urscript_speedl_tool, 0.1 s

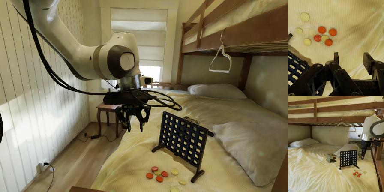R -22 283 499, 15 99 7, -98 13 17, 46. Camera 640, 1 28 96, 100 -4 0

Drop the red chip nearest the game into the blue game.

speedl(in_tool([-0.005, -0.034, 0.076, 0.18, 0.21, -0.71]), a=5)
rq_move(123)
